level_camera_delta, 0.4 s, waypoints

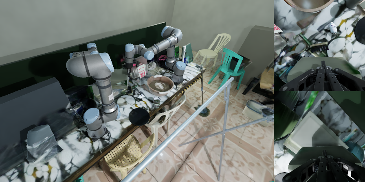R -376 725 1061, 6 100 0, 3 0 100, 1. L -77 727 1052, -5 100 1, -3 1 -100, 0. Camera 1720, 0 67 75, 100 -1 0

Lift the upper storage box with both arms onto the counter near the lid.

R532498405500470499501 L514493481499470501500
